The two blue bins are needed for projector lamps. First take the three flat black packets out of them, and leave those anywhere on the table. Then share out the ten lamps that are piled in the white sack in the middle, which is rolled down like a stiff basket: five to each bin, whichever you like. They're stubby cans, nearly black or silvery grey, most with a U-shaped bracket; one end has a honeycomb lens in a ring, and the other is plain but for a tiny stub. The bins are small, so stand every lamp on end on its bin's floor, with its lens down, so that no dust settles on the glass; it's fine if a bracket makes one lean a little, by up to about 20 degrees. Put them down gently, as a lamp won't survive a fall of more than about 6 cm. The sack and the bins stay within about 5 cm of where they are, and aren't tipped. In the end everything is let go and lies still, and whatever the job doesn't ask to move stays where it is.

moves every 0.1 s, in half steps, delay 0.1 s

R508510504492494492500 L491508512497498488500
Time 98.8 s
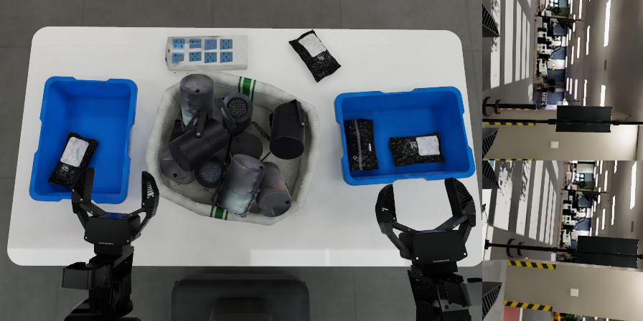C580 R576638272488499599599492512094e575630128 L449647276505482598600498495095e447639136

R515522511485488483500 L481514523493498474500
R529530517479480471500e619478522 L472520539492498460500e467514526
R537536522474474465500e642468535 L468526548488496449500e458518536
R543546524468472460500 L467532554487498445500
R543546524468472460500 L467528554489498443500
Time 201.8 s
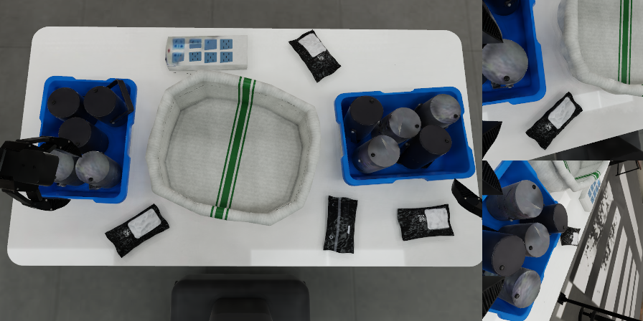C580 R617671280447550569579499562086e637581181 L420673268533594496484501401085e376592190

hold
hold
hold
hold
hold
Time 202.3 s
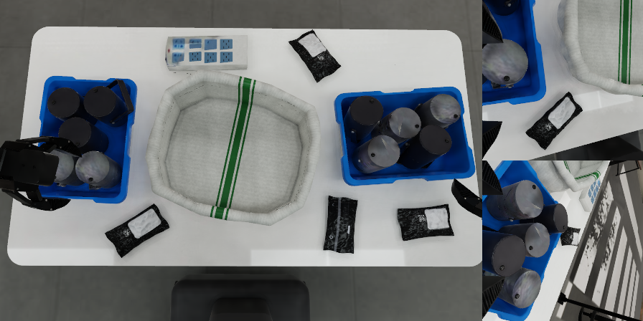C580 R616671280447550569579499562086e637581181 L420673268533594496484501401085e376592190

done
